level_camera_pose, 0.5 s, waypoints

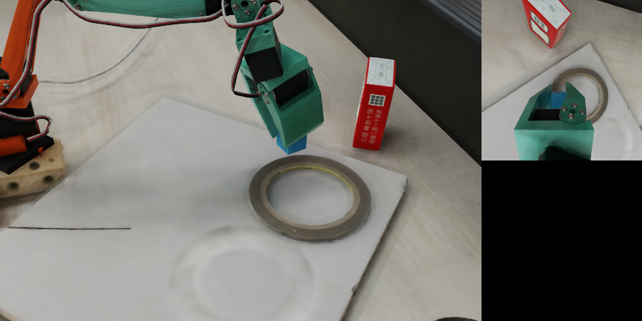R 53 303 423, 33 94 0, 46 -16 -87, 19. Camera 361, 0 63 78, 100 -1 0
R513576356533594500546484413019

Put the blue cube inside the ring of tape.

R518581345532595495532484407000
